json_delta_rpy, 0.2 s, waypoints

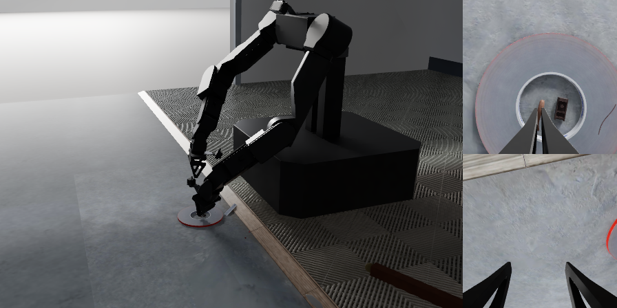R 386 -176 95, 13 -2 -99, 17 99 0, 61. L 437 57 23, 24 -39 -89, -86 -51 0, 4. Camera 900 1687 883, -32 -88 -34, -94 34 0

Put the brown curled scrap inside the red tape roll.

{"right": {"position": {"x": 0.0, "y": 0.1, "z": 0.0}}, "left": {"position": {"x": -0.9, "y": -5.9, "z": 0.7}, "rotation": {"roll": -0.4, "pitch": 0.0, "yaw": -0.2}, "grip": 0.00}}
